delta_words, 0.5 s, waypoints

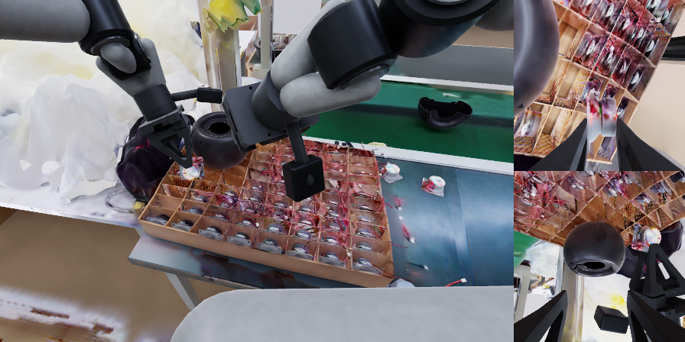R -10 228 301, -32 79 53, -88 -3 -48, 49. L -134 323 342, 34 88 -32, 21 -40 -89, 22. Base. Camera 459, -1 72 70, 100 1 0

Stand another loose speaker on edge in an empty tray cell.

R right 0 open 1 L left 35 down 18 away 24 tipaway 21 cw 21 tipright 3 close 12 B500500500
